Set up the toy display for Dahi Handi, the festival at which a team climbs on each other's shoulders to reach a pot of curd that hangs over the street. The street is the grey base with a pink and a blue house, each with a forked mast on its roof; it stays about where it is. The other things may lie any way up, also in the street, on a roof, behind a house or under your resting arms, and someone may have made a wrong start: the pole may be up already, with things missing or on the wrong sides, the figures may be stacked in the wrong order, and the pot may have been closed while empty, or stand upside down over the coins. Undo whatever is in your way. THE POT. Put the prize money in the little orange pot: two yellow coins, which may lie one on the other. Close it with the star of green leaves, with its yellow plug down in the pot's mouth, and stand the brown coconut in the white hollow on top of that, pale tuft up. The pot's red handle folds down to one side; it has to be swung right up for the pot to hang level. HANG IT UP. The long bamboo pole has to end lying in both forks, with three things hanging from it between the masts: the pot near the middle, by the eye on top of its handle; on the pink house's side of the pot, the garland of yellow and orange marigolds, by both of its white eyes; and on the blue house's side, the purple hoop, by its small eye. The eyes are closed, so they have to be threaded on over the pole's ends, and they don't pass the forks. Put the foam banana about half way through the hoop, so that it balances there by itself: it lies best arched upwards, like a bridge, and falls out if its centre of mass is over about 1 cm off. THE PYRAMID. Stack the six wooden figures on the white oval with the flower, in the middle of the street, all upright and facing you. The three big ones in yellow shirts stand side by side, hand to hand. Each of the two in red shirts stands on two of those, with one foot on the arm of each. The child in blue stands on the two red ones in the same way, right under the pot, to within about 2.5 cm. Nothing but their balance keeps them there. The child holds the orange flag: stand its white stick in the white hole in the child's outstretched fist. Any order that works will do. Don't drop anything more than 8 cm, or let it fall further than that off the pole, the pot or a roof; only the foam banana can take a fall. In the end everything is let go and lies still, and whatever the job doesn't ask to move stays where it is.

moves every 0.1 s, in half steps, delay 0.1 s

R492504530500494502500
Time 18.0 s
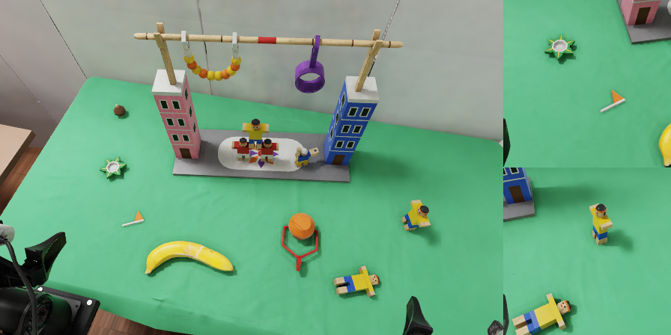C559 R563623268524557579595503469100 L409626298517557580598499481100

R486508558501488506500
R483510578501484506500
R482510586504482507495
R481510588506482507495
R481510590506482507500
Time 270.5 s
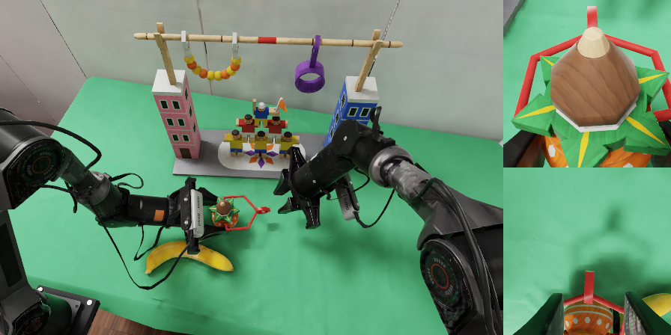C559 R510659325453588497513503401034 L484674324589545513513503401057

R474506502492506508500
R476506501491506506500
R482504500493504506500
R487500499495502503500
R491500498
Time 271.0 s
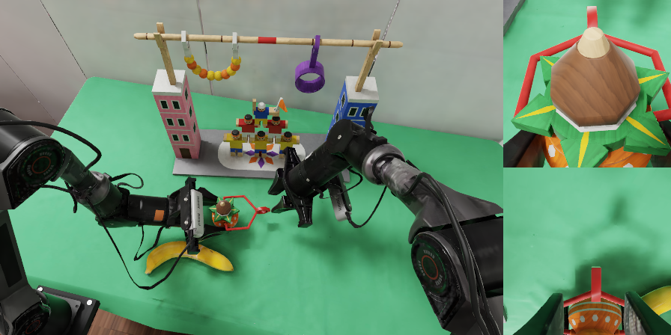C559 R507660326451587495510500400034 L484674324589545513513503401057

R491500498
R491500496
R493500495
R495498495
R497498497
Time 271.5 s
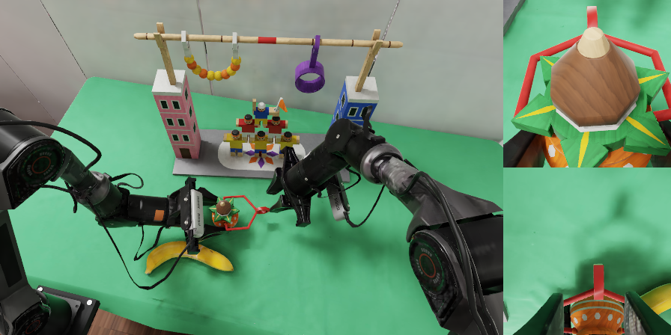C559 R506660326450587495509499400034 L484674324589545513513503401057

hold
hold
hold
hold
R491514498500496500500
R485526497
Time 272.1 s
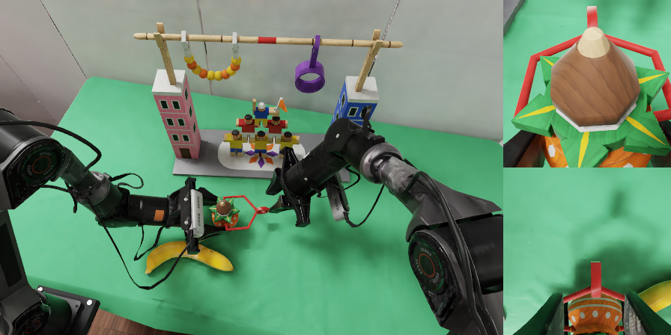C559 R506660326450586494510498400034 L484674324589545513513503401057

R485528497500494500500
R486526501
R490524502
R490522502
R492522502
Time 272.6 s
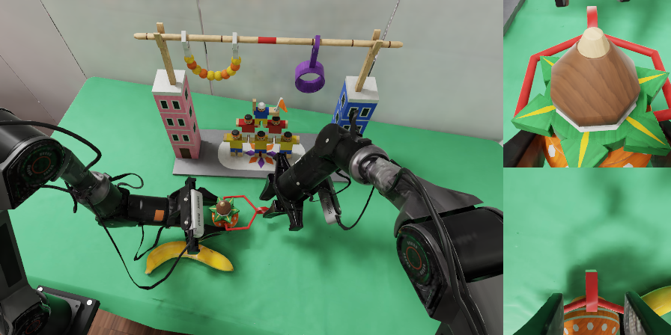C559 R503664325450586491512497401034 L484674324589545513513503401057

R494522501
R496522501
R496522499
R498518500
R500514500
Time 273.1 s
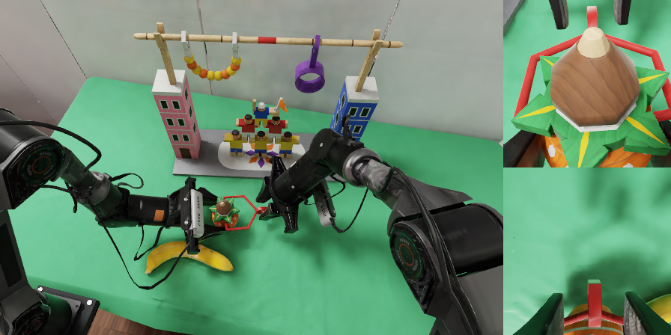C559 R501667325450586491512497401034 L484674324589545513513503401057

R502508502
R502508500504498499495
R502508500504498499495
R502506502504498499494
R502504502502500498494
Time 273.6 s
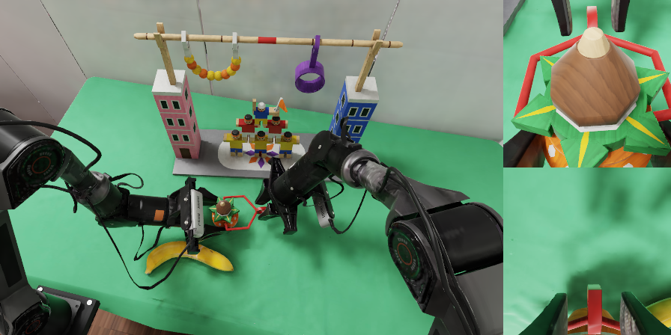C559 R501668325450586492513498401028 L484674324589545513513503401057

R502502502502500498494
R502502500500500500494
R504502499500500500494
R502502500500500500494
R502500502500500500494
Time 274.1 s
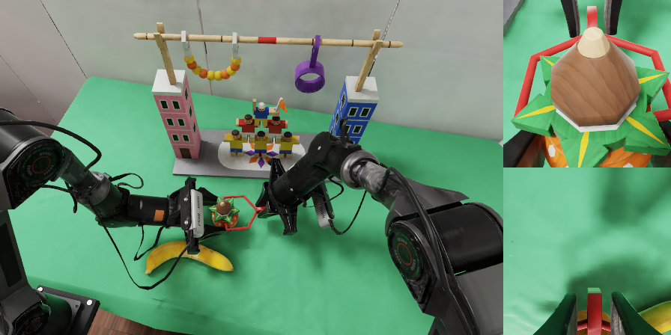C559 R501669325450586492513498401016 L484674324589545513513503401057

R502500502500500500494
R502500502500500500495
R502500502500500500495
R500500500500500500495
R500500500500500500495
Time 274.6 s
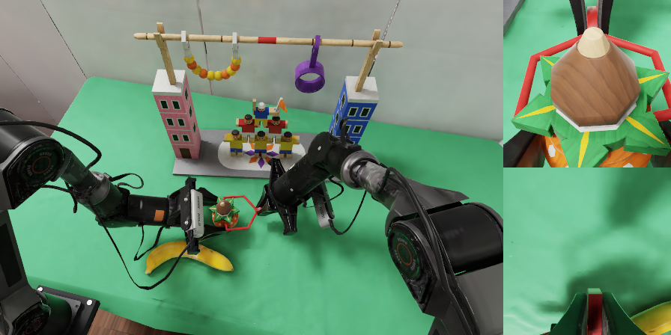C559 R501669325450586492513498401007 L484674324589545513513503401057

R500500500500500500495
R500500500500500500495
R500500500500500500507
hold
hold
hold
